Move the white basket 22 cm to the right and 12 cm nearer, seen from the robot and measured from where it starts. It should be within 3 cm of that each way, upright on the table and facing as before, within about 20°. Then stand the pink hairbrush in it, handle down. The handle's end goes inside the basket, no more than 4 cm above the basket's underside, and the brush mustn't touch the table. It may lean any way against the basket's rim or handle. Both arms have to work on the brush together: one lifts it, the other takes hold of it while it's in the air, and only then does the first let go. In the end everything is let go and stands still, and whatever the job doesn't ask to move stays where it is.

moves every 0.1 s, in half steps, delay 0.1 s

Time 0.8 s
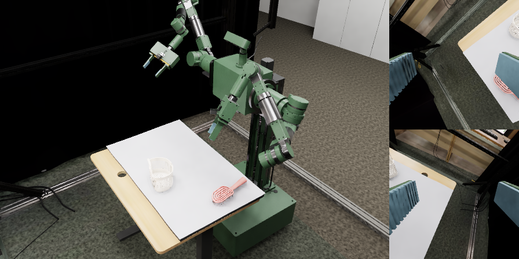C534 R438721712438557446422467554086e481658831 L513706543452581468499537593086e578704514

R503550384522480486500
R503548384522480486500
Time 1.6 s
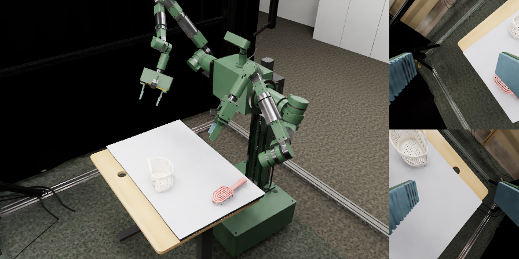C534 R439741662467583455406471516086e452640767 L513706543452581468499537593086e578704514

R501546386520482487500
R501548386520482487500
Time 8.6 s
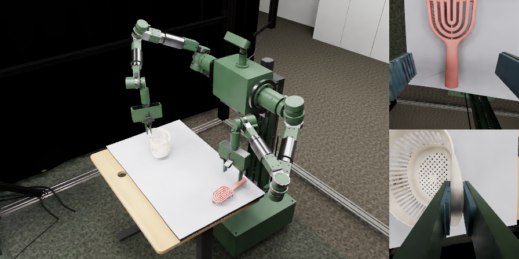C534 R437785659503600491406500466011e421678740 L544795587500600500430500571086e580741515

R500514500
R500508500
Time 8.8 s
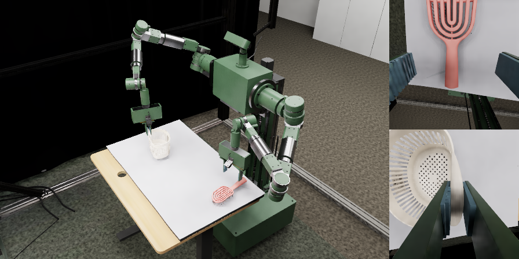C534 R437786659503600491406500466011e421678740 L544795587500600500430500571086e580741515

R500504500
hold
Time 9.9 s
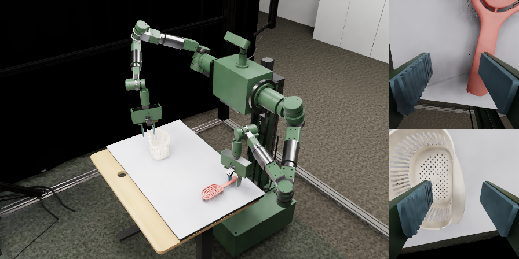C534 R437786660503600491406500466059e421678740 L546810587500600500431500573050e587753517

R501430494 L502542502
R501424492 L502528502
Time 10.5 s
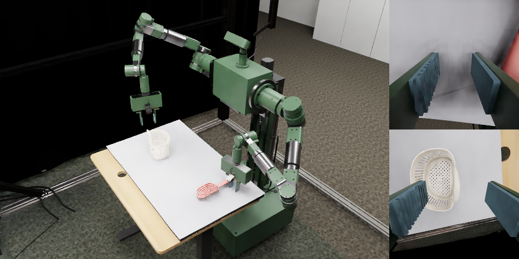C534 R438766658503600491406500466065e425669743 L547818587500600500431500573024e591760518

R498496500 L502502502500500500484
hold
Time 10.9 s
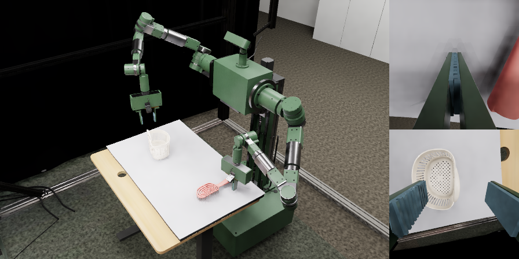C534 R438765658503600491406500466065e426669743 L547818587500600500431500573000e591761519

L500488500
L500476500
L492456501
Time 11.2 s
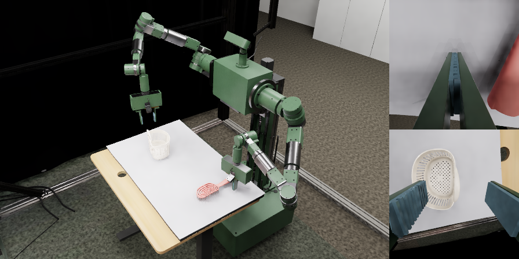C534 R438765658503600491406500466065e426669743 L548817587500600500431500573000e591760519

L488440502500502500500
L466438506500506500540
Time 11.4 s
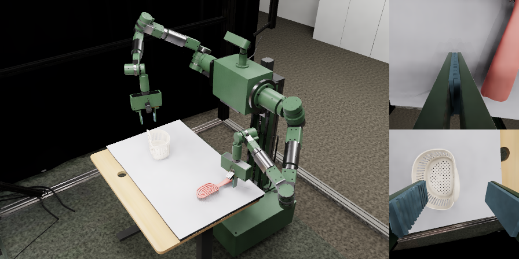C534 R438765658503600491406500466065e426669743 L547812587501600500431500573000e587758518

L447444509500510500540e431478513
L437454512500510500540e430486520
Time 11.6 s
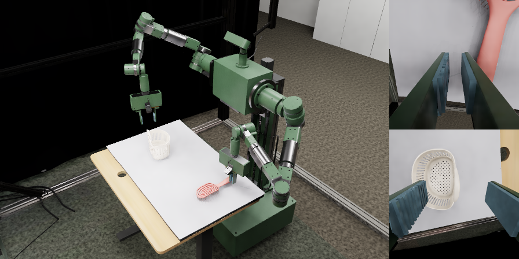C534 R438765658503600491406500466065e426669743 L543805588501600500433501575023e581754519

L432460515500510500522
L449472510500508502506
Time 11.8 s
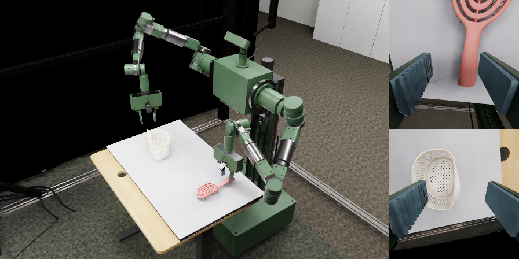C534 R438765658503600491406500466065e426669743 L536801590501600500436500577052e574752521

L467482508500506502500
L487490504
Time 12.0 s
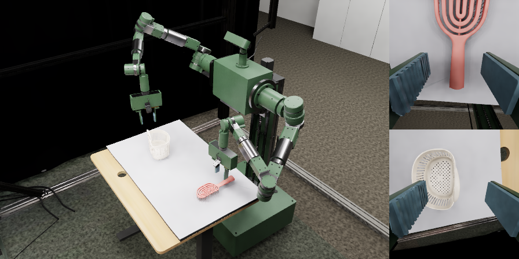C534 R438765658503600491406500466065e426669743 L531798591500600500438500579055e570750522

L496496501
hold
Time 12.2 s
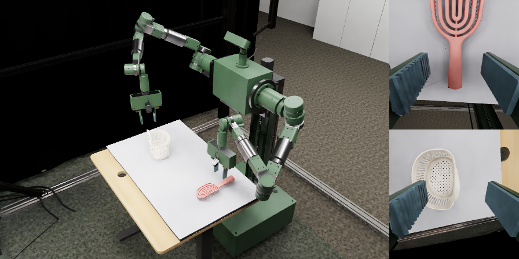C534 R438765658503600491406500466065e426669743 L529797591500600500439500579055e568750522

hold
L500512502500500500494
L503524504500502500494
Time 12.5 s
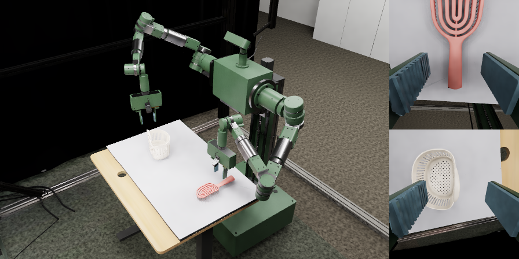C534 R438765658503600491406500466065e426669743 L529797591500600500439500579053e569750522

L505544503
L507560505500504500500
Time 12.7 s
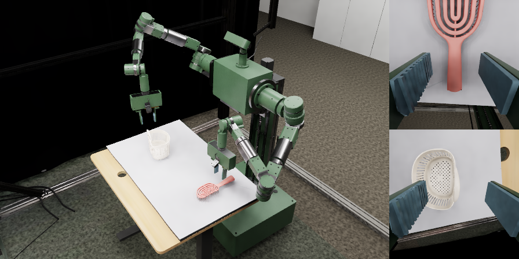C534 R438765658503600491406500466065e426669743 L529801591500600500440500580050e569752523

L507558505
L505554503
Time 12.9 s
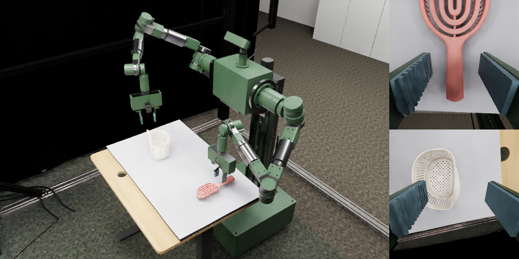C534 R438765658503600491406500466065e426669743 L530807592500600500441500581050e572756523

L502546502
L500536500
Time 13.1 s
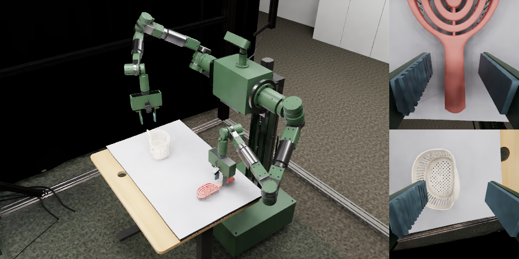C534 R438765658503600491406500466065e426669743 L530812592500600500441500581050e573759524

L500526500
L502518500
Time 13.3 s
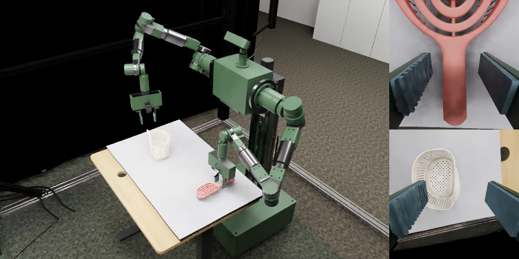C534 R438765658503600491406500466065e426669743 L530816592500600500441500581050e575761524

L500508500500500500460
L500502500500500500460
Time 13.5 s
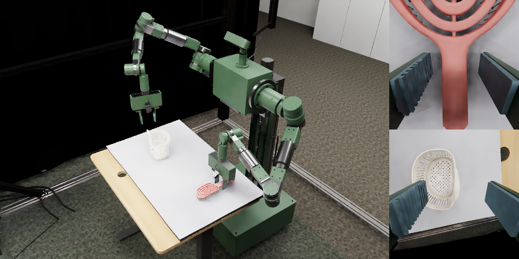C534 R438765658503600491406500466065e426669743 L530817592500600500441500581042e575762524

L500500500500500500466
L500500500500500500476
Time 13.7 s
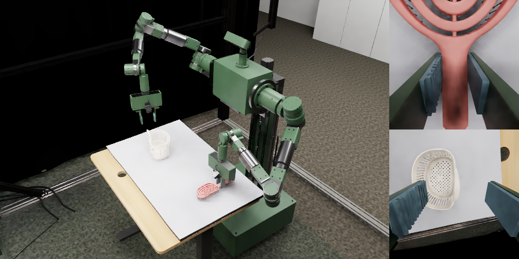C534 R438765658503600491406500466065e426669743 L530817592500600500441500581024e575762524

L500500500500500500476
L500500500500500500476
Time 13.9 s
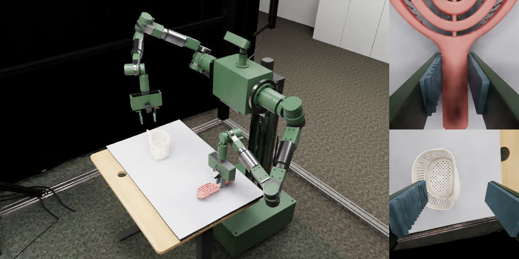C534 R438765658503600491406500466065e426669743 L530817592500600500441500581024e575762524

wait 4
R506494497499504496500 L500488500
R509490494497508492500 L500476500
R518482487495516485500 L494452501498504502490
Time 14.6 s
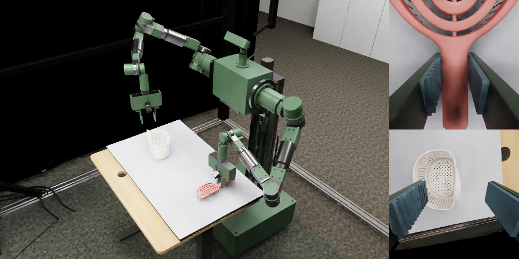C534 R439764658505599491406501467065e425669743 L531816592500600500441500581024e575761524

R526476484494524477500 L490434504499508504490
R531470479491530471500 L471434511499524516490
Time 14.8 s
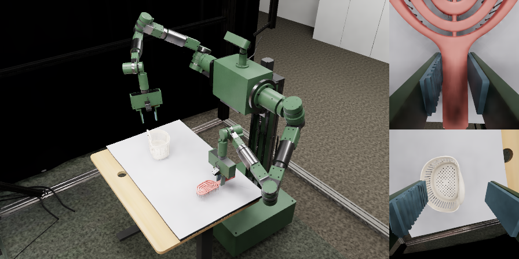C534 R441762656510599488404507474065e425670745 L530811592499600500443500582024e573758524

R535464476489534467500 L450436518496538527490
R537464476489534467500 L437440525495548533490
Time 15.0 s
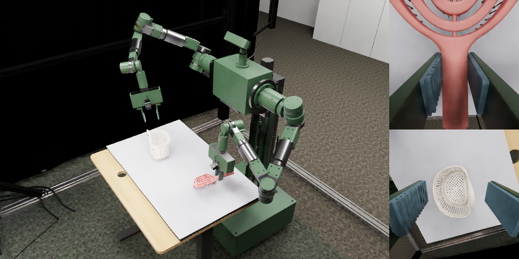C534 R445759654520596483403518486065e423672747 L527804594492600499452497588024e569754524

R535464476491534467500 L428444530496556539490
R536462474490534465500 L424444533497558541490e498496500
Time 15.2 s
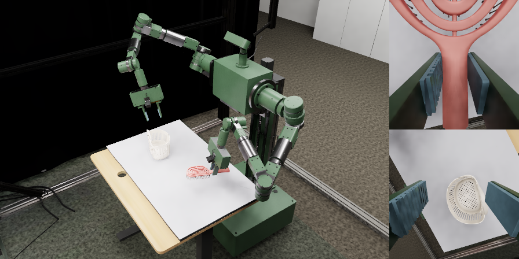C534 R448754651529593475404529498065e422673750 L519797597479598501472493596024e567751524

R536462474488534465500 L424444533495558541490e508504497
R535464476491534467500 L428446532497558541490
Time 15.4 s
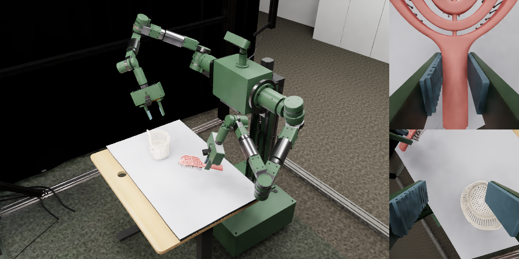C534 R453750648537587468409542508065e421675753 L511791600465593506496492600024e567751523

R535462476491534467500 L426444532497558541490
R535462476489534467500 L428446530496556539490
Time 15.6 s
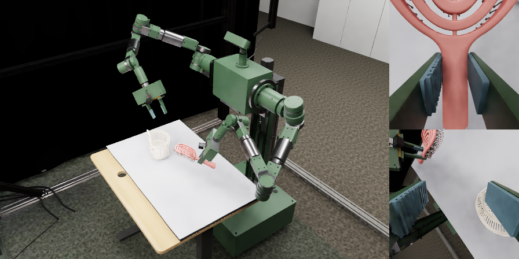C534 R456746645543581459417553518065e420677757 L503785604453587514520495598024e569751523

R537462476488536465500 L426444530497558541490
R531466479491530469500 L432446528496554539490
